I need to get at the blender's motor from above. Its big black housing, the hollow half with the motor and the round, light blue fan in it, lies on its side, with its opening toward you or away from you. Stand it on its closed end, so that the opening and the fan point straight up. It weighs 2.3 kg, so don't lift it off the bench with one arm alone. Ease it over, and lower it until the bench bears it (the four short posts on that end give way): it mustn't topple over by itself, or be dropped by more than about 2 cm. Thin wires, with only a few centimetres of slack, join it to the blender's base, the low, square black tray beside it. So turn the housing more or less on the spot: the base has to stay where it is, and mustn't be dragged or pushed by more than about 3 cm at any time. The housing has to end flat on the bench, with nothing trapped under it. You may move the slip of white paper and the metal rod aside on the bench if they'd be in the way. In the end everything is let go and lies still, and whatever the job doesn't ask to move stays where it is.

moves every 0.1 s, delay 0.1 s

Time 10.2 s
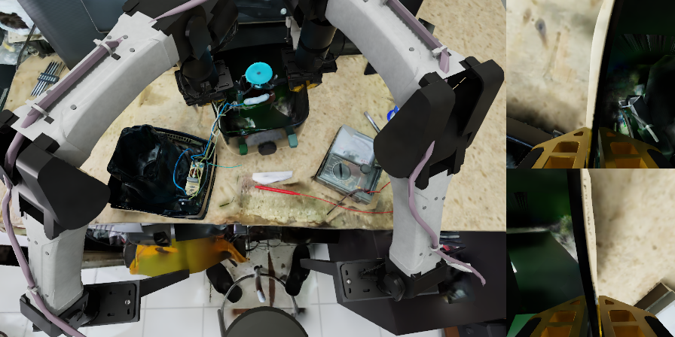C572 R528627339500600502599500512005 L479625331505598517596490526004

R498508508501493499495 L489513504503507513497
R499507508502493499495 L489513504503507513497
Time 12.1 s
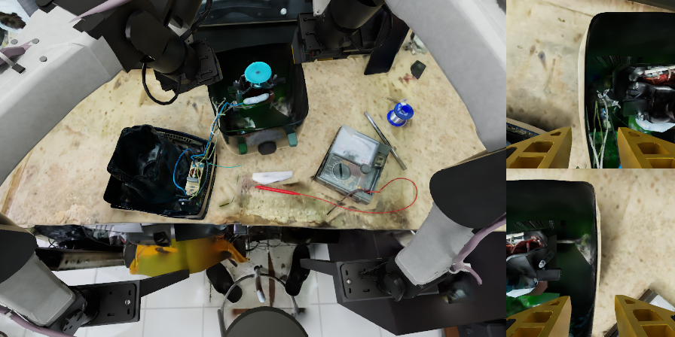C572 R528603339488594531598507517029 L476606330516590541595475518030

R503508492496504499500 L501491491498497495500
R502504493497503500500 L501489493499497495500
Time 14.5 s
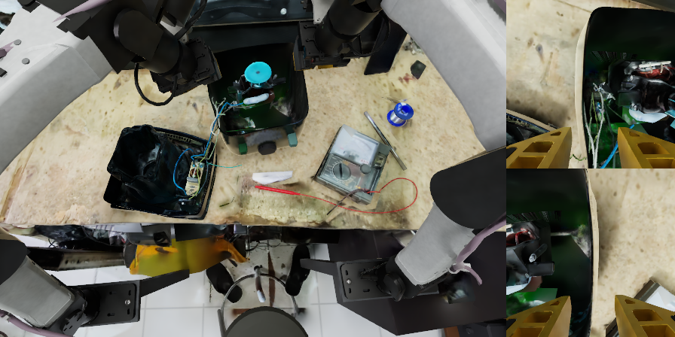C572 R529606337489596527599507513029 L477604328518590540594472521030

hold
hold
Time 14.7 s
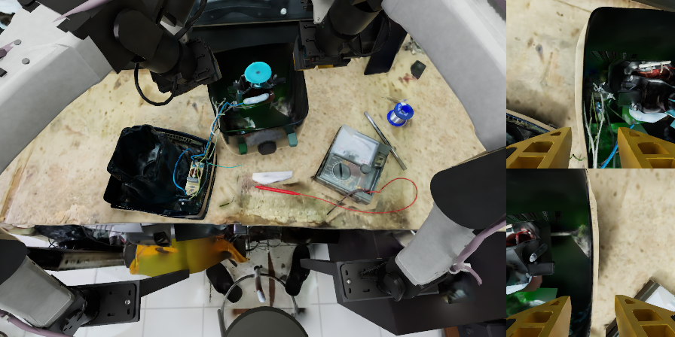C572 R529606337489596527599507513029 L477604328518590540594472521030

hold
hold
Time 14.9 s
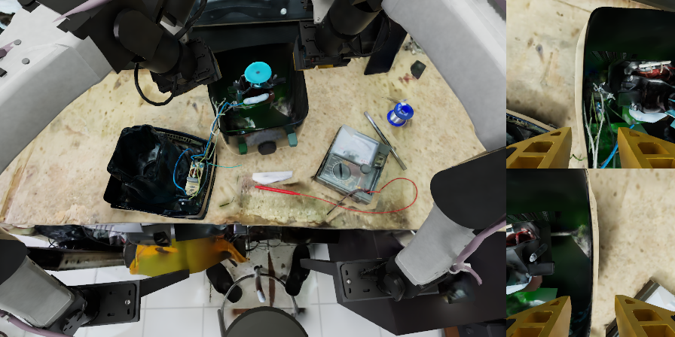C572 R529606337489596527599507513029 L477604328518590540594472521030

hold
hold
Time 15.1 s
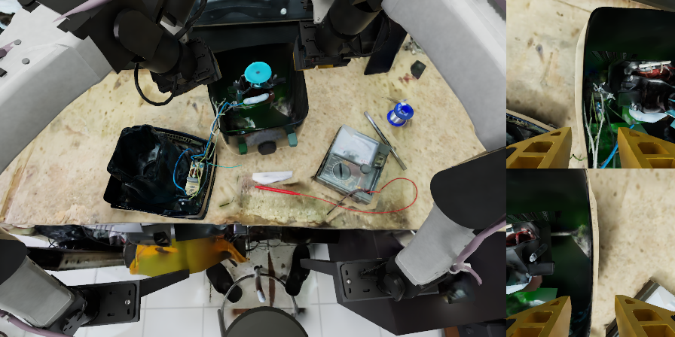C572 R529606337489596527599507513029 L477604328518590540594472521030

done
